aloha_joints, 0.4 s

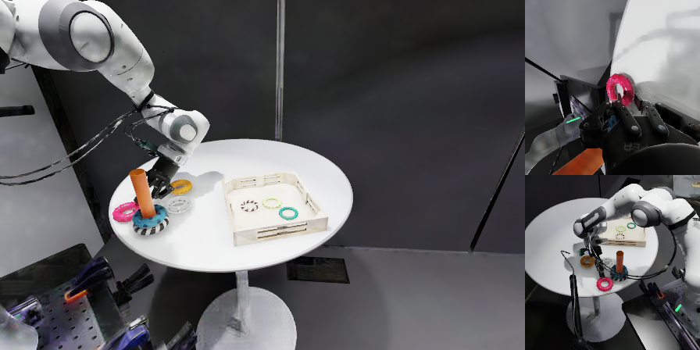R joints 22 47 6 -94 19 98 113, 385 310 36, -74 5 -67, 67 -5 -74, 35. Camera 183 -488 530, 60 64 -49, 72 -69 -1
[0.389, 0.828, 0.109, -1.645, 0.332, 1.718, 1.968, 0.40]

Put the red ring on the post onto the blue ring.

[0.392, 0.815, 0.113, -1.696, 0.341, 1.779, 1.959, 0.40]
